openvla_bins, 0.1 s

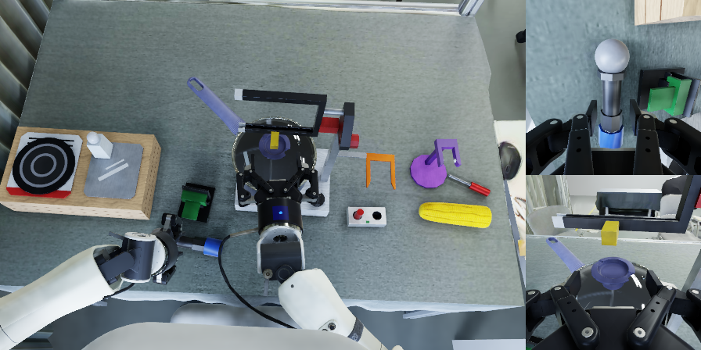R 24 -35 835, -3 -81 59, 100 -3 1, 82. L -179 145 939, 12 2 99, 15 -99 0, 40. Camera 988, 0 -36 -93

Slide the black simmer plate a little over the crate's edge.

128 122 132 128 128 128 239 121 121 125 128 130 117 143
